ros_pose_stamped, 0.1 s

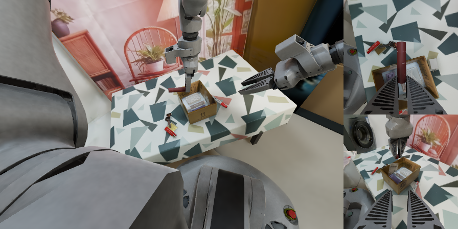R 494 -4 212, 11 76 -65, 99 -14 0, 40. L 511 243 170, -7 15 -99, 94 35 -1, 20. Base. Head 25 54. Camera 29 48 643, 51 36 -78, 32 -92 -22
right_pose: {position: {x: 0.4943, y: -0.0041, z: 0.2116}, orientation: {x: -0.685, y: -0.595, z: -0.318, w: 0.276}}
right_gripper: {position: 0.0402}
left_pose: {position: {x: 0.5107, y: 0.2430, z: 0.1701}, orientation: {x: -0.570, y: -0.818, z: -0.042, w: 0.069}}
left_gripper: {position: 0.0197}
base: {forward: 0.0000, left: 0.0000, turn_left: 0.000}
head: {pan: 0.436, tilt: 0.942}

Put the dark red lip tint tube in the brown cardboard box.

right_pose: {position: {x: 0.4944, y: -0.0041, z: 0.2118}, orientation: {x: -0.685, y: -0.595, z: -0.319, w: 0.276}}
right_gripper: {position: 0.0417}
left_pose: {position: {x: 0.5293, y: 0.2085, z: 0.1894}, orientation: {x: -0.545, y: -0.836, z: -0.030, w: 0.051}}
left_gripper: {position: 0.0141}
